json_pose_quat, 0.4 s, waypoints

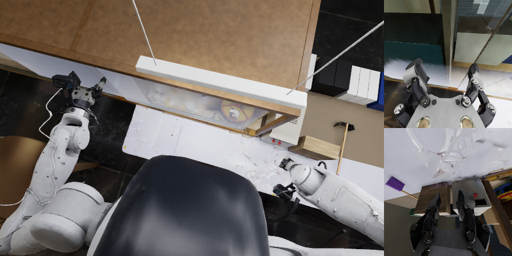R 290 -398 116, 24 -9 -97, 34 94 0, 40. L 408 458 274, 97 14 -17, 14 -99 0, 98. Camera 183 0 1027, 17 4 -98, 25 -97 0
{"right": {"position": [0.290, -0.398, 0.116], "rotation": [0.130, 0.173, 0.976, -0.024], "gripper": 0.040}, "left": {"position": [0.408, 0.458, 0.274], "rotation": [0.048, -0.764, -0.054, -0.641], "gripper": 0.098}}

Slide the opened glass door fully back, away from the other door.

{"right": {"rotation": [0.130, 0.174, 0.976, -0.025]}, "left": {"position": [0.405, 0.461, 0.274], "rotation": [0.043, -0.764, -0.051, -0.642], "gripper": 0.100}}
